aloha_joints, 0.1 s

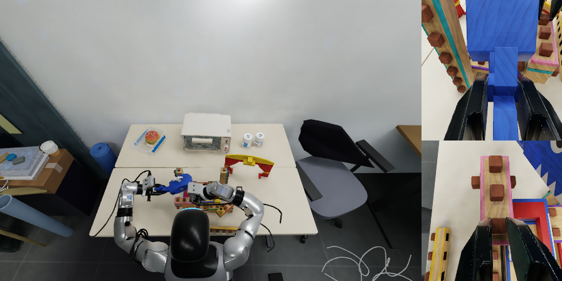R joints -84 -49 47 -16 64 59 34, 254 34 143, 1 71 -70, 100 -2 0, 13. L joints -46 66 -8 19 -35 18 -87, 301 165 149, 16 -89 -42, -99 -17 0, 20. Camera -111 -44 1030, 63 -2 -78, -2 -100 1
[-0.802, 1.155, -0.141, 0.335, -0.615, 0.318, -1.513, 0.24, -1.461, -0.849, 0.815, -0.276, 1.125, 1.022, 0.585, 0.16]

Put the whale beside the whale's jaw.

[-1.004, 1.111, -0.388, 0.438, -0.542, 0.275, -1.497, 0.06, -1.441, -0.846, 0.854, -0.275, 1.126, 1.058, 0.577, 0.00]
